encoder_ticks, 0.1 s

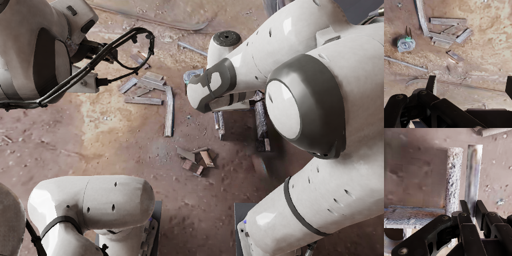R joints 29 1 -7 -153 2 155 14, 392 -58 134, 1 2 -100, -10 99 2, 16. L joints 2 -64 8 -161 3 125 7, 343 269 443, 47 -1 -88, 3 100 0, 89. Camera -114 -2 969, 45 3 -89, 3 -100 -2
2380,2064,1971,312,2069,3810,2203,16,2073,1320,2137,214,2084,3473,2126,89

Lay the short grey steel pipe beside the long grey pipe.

2310,2201,1969,492,2083,3754,1844,0,2073,1320,2137,214,2084,3473,2126,89
